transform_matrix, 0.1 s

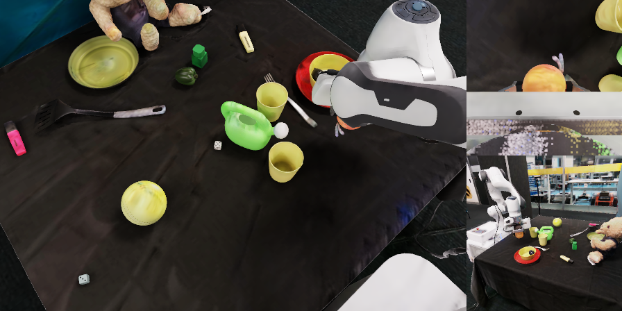R 408 -243 116, 2 1 -100, 73 68 2, 64. Camera 244 245 761, 35 -30 -89, -64 -77 1
matrix: -0.682 0.731 0.025 0.408 0.731 0.682 0.007 -0.243 -0.012 0.023 -1.000 0.116; gripper: 0.064

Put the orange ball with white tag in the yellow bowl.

matrix: -0.743 0.669 -0.001 0.448 0.669 0.743 -0.001 -0.282 0.000 -0.002 -1.000 0.110; gripper: 0.059
